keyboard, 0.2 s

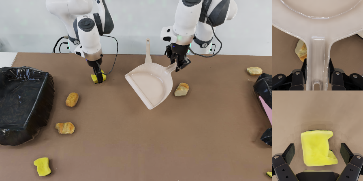R -192 859 726, 1 100 0, -39 0 92, 88. L 197 713 670, 1 100 0, -55 0 83, 36. Camera 880, 1 80 60, 100 -2 0

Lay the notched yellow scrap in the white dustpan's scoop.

R> x40 L> x36
